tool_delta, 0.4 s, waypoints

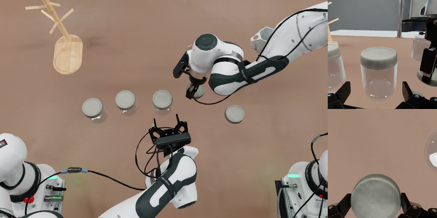R 126 1034 487, 0 100 0, 51 0 86, 84. L -8 969 334, -19 24 95, 98 0 20, 89. Camera 1042, -1 93 36, 100 1 0

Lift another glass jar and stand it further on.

R500500459500500500504 L498507550500499500500
